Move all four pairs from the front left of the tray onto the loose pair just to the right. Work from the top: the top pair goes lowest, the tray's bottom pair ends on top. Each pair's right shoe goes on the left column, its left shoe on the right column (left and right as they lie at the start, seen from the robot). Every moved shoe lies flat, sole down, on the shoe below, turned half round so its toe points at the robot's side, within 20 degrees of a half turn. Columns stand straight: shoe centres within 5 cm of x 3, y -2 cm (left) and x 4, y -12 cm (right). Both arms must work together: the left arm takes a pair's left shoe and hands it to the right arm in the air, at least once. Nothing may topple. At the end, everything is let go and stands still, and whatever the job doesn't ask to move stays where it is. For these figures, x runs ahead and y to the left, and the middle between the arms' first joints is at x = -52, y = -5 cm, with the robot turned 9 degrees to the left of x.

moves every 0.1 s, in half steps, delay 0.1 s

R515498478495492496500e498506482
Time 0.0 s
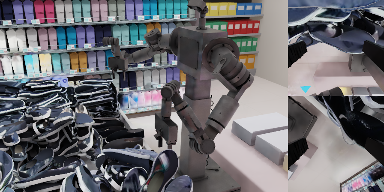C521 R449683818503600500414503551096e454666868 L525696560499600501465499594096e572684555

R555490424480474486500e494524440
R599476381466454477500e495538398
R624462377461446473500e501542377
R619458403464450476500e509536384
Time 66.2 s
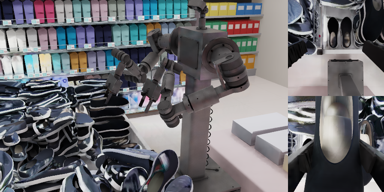C521 R437680685456589485466499594052e493661757 L497681657460590485466501594096e528658603

hold
L496514500e505506493
L487548501503496499500e513522481
L477592500505494498500e525538467
L470628493503496499500e537550456
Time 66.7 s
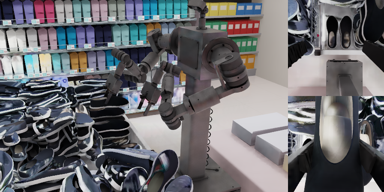C521 R437680685456589485466499594052e493661757 L494691658461591487464498593096e531662598

L471654481e546556451
L478668468e552556446
L487664459496500500500e553552449
L497648456496504500500e551544455
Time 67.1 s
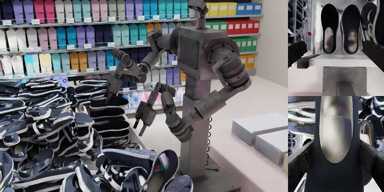C521 R437680685456589485466499594052e493661757 L488726653460590486464498593096e541673589

L506616462496506500500e542532462
L508570473e525518479
L505526487e509506493
L501504496
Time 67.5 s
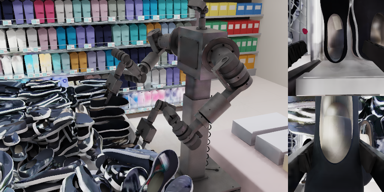C521 R437680685456589485466499594052e493661757 L489743647459590486467500594096e547678583

hold
hold
hold
R500512500 L498510499500502500493
R500524500 L494522500500502500493
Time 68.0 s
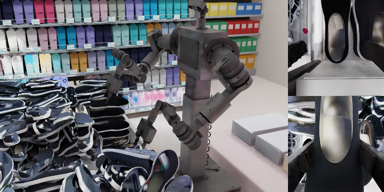C521 R437681685456589485466499594052e493661757 L489743647459590486467500594094e548678583

R502528501 L494526498
R502526501 L496526499
R500526500 L498526499
R500528500e493516514 L498526499
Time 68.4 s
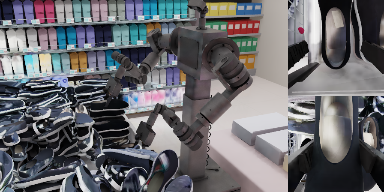C521 R436687685456588485466499594052e494664759 L487750647459590486467500595090e549679583

R502528501e490516516 L496526499
R499526504 L496526499
R499526502 L499526497
R500528500 L499526497
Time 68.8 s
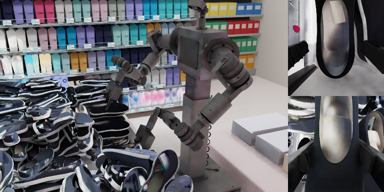C521 R437692685456588485466499594052e494667761 L487755647459590486467500595090e549680584

R502528501 L498516499500502500460
R502528501 L500506500500502500460
R500528500 L501502498498500499460
R499526502e493512514 L501500498498500499460
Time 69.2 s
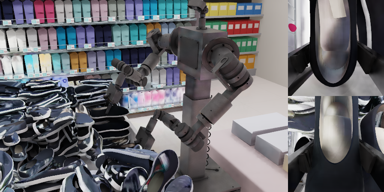C521 R437698685456588485466499594052e495669762 L487758647459590486468500595058e550681584

R501526503e491512514 L500500500500500500460
R499526502 L500500500500500500460
R500528500 L500488500501500496460
R500528500 L498476499503500492490
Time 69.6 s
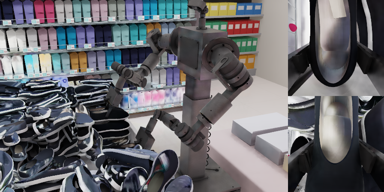C521 R437704685456588485466499594052e494672765 L487757647461591486468500595055e549680584

R502522501 L494472498503500492490
R502516501 L494474500502500494490
R500510500500500500514 L494474500502500494490
R499506502500500500513 L494472498503500492490
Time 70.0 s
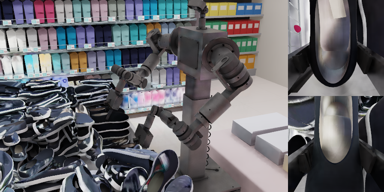C521 R437707685456588485466499594056e495673766 L486752646465593488468500595055e547678583

R499502502500500500505e489502507 L494472498503500492490
R500498500e487500506 L496474500503500492490
R498486499 L496474500503500492490
R500478500 L494472500503500492490
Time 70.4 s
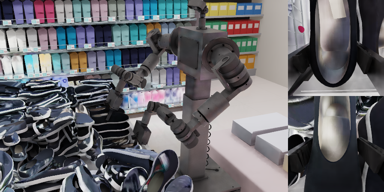C521 R437707685456589485466499594065e493673766 L486746646471595490468500595055e544675582

R500474500 L494472500503500492490
R501474498 L494472500503500492490
R501474498 L498474499503500492490
R500476500 L502474501502500494490
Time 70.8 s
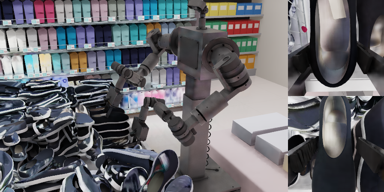C521 R437702685456589485466499594065e492671765 L485740646477597492468500595055e541671582

R500476500500498500525 L507474505
R501474498500498500525 L511476506501500498490
R501474498500500500505 L514480507
R500476500 L516482508
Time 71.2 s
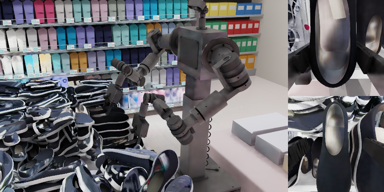C521 R437696685456589485466499594090e491668763 L487735647480598493468501595055e540670582

R500476500 L517482506
R501474498 L516480508
R499474497 L512478509
R498474499 L509478510501500503490
